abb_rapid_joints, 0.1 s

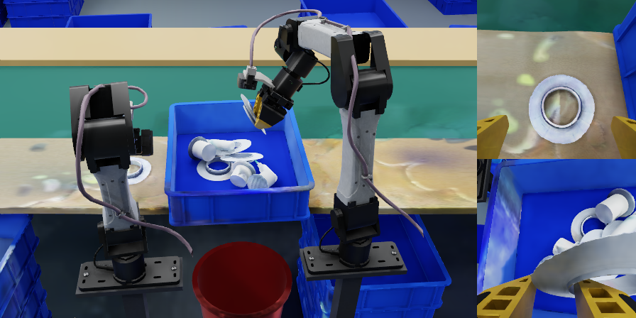R joints 13 101 88 -77 -36 -75, 292 -65 186, -13 58 -80, 99 1 -15, 31. L joints 7 75 34 -5 5 6, 342 259 97, 70 1 -72, -1 -100 -2, 89. Camera -766 83 857, 80 -8 -59, -9 -100 0
T_ROB_R: MoveAbsJ [12.6,100.6,87.9,-77.3,-35.9,-74.7], vmax, fine, tool0;
T_ROB_R: g_MoveTo 31.3;
T_ROB_L: MoveAbsJ [6.7,74.8,34.0,-5.3,4.6,6.0], vmax, fine, tool0;
T_ROB_L: g_MoveTo 89.0;

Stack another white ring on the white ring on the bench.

T_ROB_R: MoveAbsJ [12.5,100.0,94.0,-73.7,-48.4,-70.7], vmax, fine, tool0;
T_ROB_R: g_MoveTo 28.5;
T_ROB_L: MoveAbsJ [11.7,60.7,30.6,-6.1,21.1,22.1], vmax, fine, tool0;
T_ROB_L: g_MoveTo 90.0;
